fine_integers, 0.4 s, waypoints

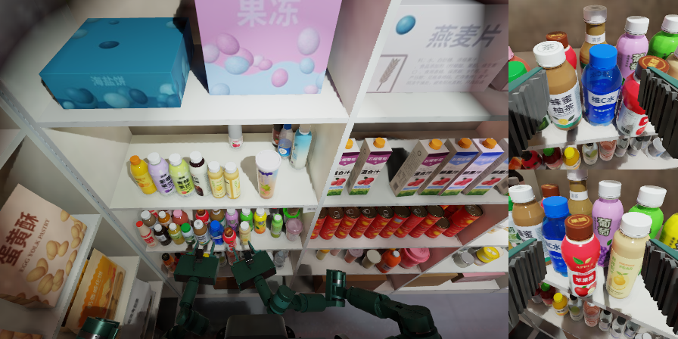R 387 48 195, 86 38 -34, 41 -91 1, 61. L 398 200 205, 93 -11 -34, -12 -99 0, 59. Camera -43 4 1257, 62 -1 -78, -2 -100 0
38675,4821,19477,-23467,-5062,-16476,6137,39800,20002,20464,25190,-1519,17613,5862

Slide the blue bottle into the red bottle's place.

38675,4821,19477,-23467,-5062,-16476,6038,49536,17528,17243,25118,-1434,17557,5692
